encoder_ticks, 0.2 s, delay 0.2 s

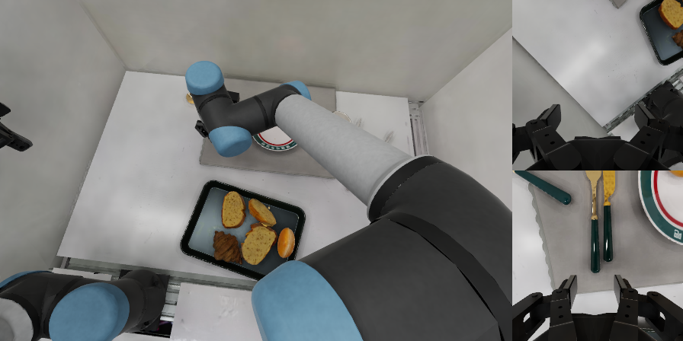R joints -148 -59 93 -124 -90 38, 475 146 90, 0 0 -100, -11 -99 0, 44. L joints -181 -114 103 -77 -90 40, 305 438 407, -1 -1 -100, -65 -76 1, 85. Camera 151 1 765, 34 4 -94, 12 -99 0
365,1373,3106,641,1025,2483,44,-6,746,3216,1169,1019,2504,85

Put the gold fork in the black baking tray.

372,1408,3138,573,1025,2489,29,-6,746,3216,1169,1019,2504,85
